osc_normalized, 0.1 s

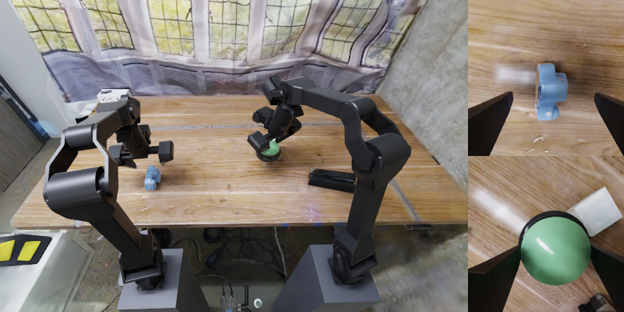R 364 -91 111, 19 15 -97, 59 -81 -1, 68. L 308 309 89, 21 2 -98, 10 -100 0, 86. Camera -173 39 629, 69 -1 -72, -2 -100 0

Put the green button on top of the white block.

[0.030, -0.011, 0.001, 0.000, 0.000, 0.000, -0.48, 0.004, -0.003, -0.015, -0.001, -0.001, -0.015, -1.00]
